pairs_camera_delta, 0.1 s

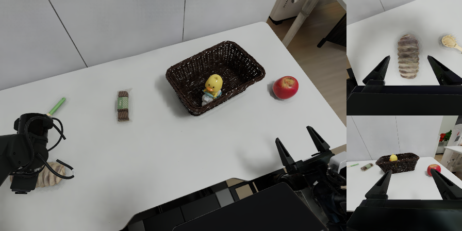R 316 54 554, -34 -88 35, 94 -29 18, 92. L -406 155 589, -57 36 74, -1 -90 43, 92. Camera 677, 0 -43 -90

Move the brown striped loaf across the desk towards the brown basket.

L: position x=-4 y=-4 z=+3 rotation rx=-0.4 ry=-0.5 rz=-1.1
